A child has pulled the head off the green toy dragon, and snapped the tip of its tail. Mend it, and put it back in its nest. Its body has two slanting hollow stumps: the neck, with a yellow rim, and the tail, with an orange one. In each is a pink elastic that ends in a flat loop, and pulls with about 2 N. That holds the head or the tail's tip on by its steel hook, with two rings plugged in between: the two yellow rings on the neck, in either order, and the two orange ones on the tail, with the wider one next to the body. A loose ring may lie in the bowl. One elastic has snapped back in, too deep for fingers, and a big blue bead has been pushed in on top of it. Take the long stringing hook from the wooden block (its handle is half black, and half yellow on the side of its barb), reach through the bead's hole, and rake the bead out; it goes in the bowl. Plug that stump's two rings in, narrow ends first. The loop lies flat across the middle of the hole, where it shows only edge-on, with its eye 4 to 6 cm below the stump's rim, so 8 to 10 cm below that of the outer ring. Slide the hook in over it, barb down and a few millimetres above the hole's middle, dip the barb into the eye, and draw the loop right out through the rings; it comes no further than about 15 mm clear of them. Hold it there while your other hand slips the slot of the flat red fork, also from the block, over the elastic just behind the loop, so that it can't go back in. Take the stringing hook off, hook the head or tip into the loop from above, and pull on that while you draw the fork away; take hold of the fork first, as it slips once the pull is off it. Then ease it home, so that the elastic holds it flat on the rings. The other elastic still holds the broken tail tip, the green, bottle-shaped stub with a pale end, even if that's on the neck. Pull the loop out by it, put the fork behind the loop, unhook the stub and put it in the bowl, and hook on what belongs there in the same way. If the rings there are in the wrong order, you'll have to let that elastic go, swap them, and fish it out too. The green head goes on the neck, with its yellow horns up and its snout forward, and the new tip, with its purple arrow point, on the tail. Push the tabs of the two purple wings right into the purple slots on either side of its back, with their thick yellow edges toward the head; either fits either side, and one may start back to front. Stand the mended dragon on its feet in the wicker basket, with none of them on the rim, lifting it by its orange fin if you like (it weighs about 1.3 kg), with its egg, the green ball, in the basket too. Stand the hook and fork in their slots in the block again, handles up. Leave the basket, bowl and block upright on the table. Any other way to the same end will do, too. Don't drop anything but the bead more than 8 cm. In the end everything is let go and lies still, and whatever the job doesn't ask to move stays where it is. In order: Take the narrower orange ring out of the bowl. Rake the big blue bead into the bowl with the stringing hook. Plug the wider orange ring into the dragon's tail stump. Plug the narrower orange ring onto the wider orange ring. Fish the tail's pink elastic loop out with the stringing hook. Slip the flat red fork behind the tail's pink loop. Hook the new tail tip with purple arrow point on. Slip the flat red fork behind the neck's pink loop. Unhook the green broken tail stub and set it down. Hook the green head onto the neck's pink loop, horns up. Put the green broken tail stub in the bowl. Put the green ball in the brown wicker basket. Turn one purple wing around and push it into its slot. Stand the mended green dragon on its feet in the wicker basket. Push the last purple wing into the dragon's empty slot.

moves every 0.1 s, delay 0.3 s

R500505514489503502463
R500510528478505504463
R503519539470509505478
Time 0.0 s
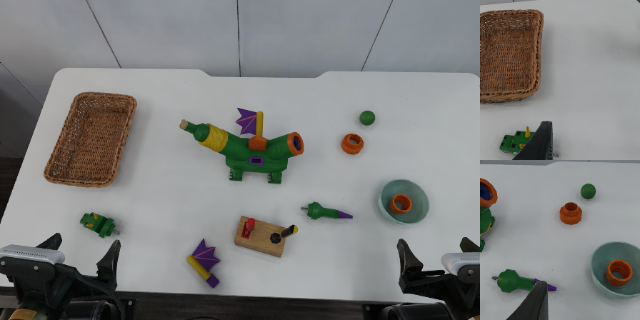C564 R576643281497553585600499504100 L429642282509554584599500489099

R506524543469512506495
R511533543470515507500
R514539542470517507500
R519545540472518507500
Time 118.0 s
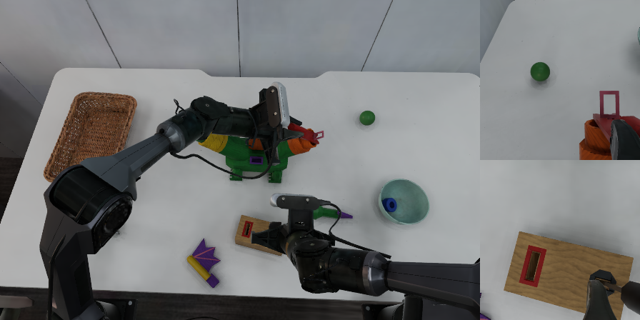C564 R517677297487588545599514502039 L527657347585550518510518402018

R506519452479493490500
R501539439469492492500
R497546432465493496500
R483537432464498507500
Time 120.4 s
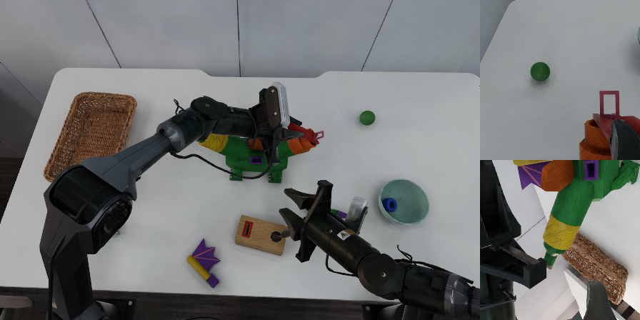C564 R523656308448545573476574437039 L527657347585550518510518402018

R560547507497530487500
R533564495493513479500
R510572487488498475500
R496575477484487475500
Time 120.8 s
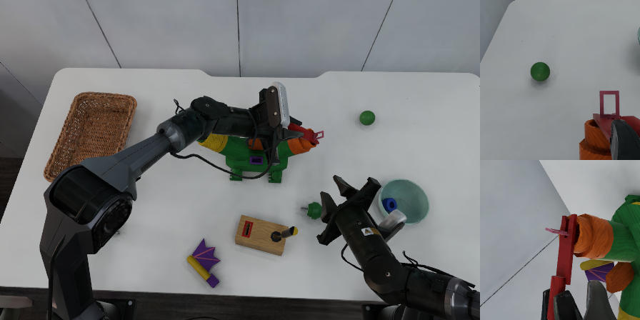C564 R549665315491547588451575455039 L527657347585550518510518402018

R492574471481482475500
R494556483485487484500
R497538497491493492500
R498519503497497498500
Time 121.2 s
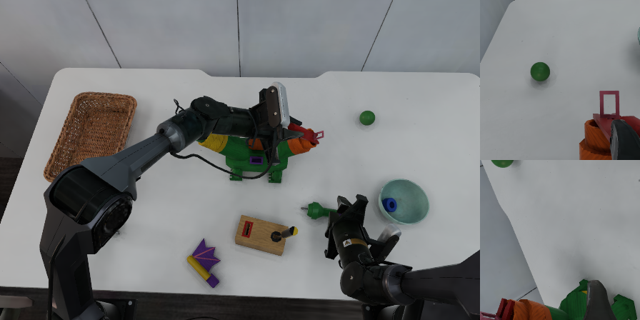C564 R552687311503560580475578443039 L527657347585550518510518402018

R497508503
R496501503
R497500503
R498500502
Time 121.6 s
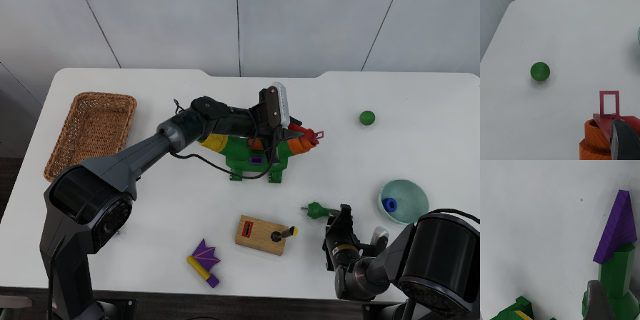C564 R551699308503568573489573432039 L527657347585550518510518402018

R498499502
R498499502
R498499501
hold
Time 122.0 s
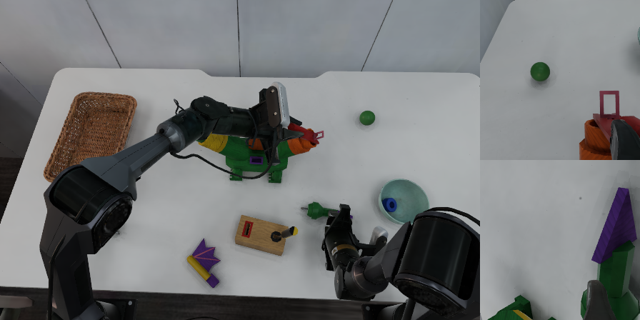C564 R551699309503568573489573432039 L527657347585550518510518402018

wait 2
R501509510
R501517519499500500500
R500517520
R498513516
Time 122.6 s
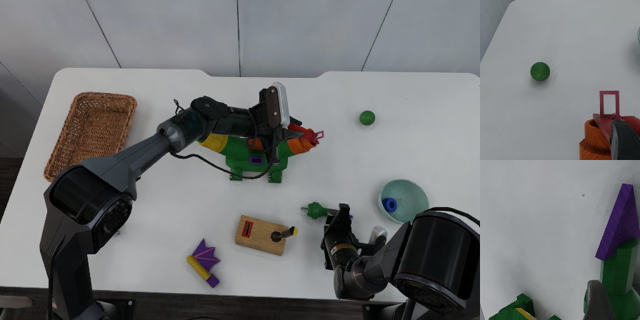C564 R551700309503568574489573433039 L527657347585550518510518402018

R499507509
R500503504
hold
hold
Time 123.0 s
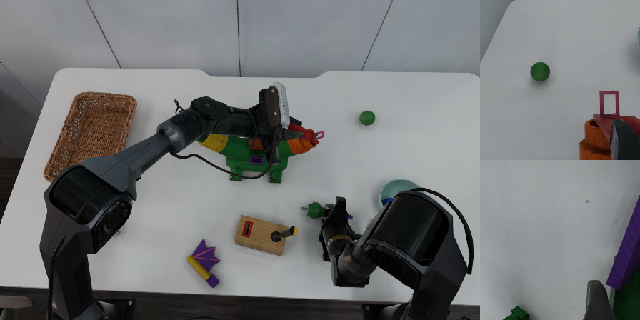C564 R551705315503568573489573432039 L527657347585550518510518402018

R501500500499500500462
R500500500499500500462
R500500500500500500477
R499501498499499500480
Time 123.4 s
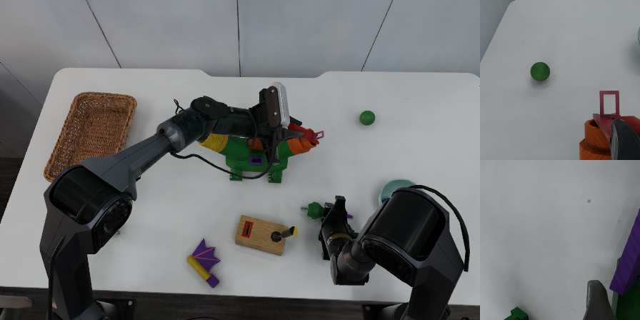C564 R551705316503568573489573432024 L527657347585550518510518402018

R499500499499499500480
R500500499499500500480
hold
hold
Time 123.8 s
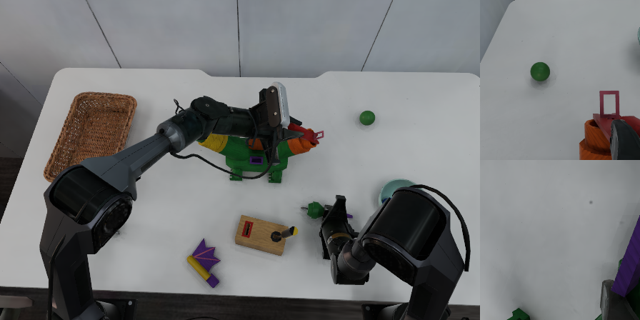C564 R551705316503568573489573432022 L527657347585550518510518402018

R500483502501500500490
R500465504
R502447521510500498490
R505437535517500497490
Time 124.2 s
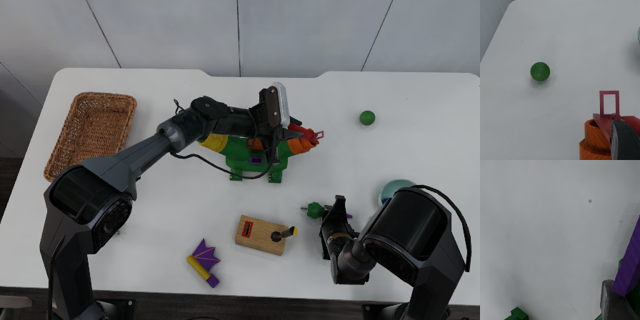C564 R550704316501569573489572432022 L527657347585550518510518402018

R512430542521501493490
R517426543522501490490
R525424540519502482490
R530424537517503477490
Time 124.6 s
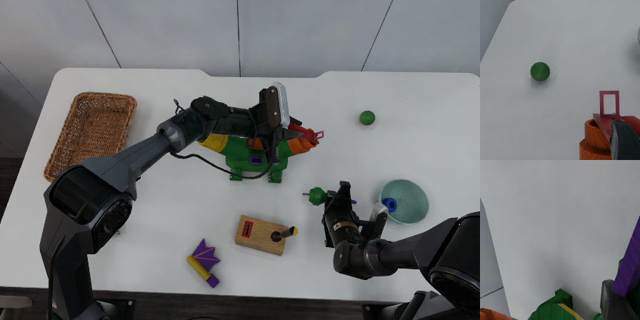C564 R550689322502561579490579440022 L527657347585550518510518402018

R527431535511502468490
R522438534505500462490
R504455535497496459490
R490468535492493459490
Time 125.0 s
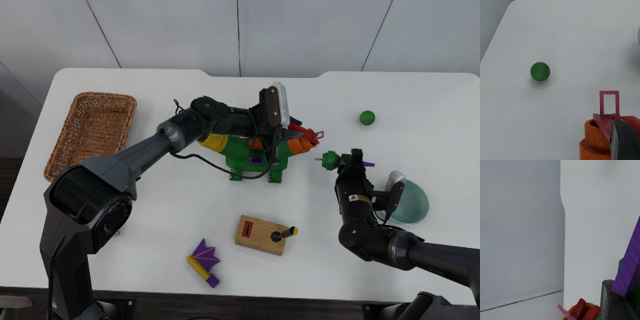C564 R556665335511543590506590457022 L527657347585550518510518402018

R484489527492494469490
R485504517493496478490
R492507508497499489490
R498504503499500494490
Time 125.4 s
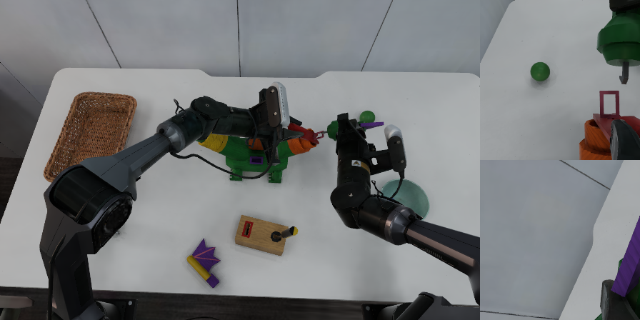C564 R554650348522537590550575457021 L527657347585550518510518402018

hold
R502498501
R502498501
R502498501
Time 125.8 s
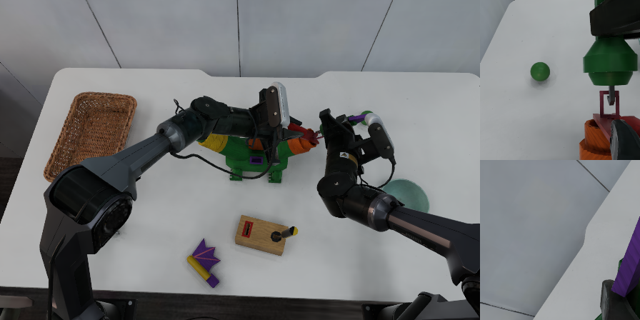C564 R551653350522539589556570455021 L527657347585550518510518402018

R501498501
hold
hold
hold
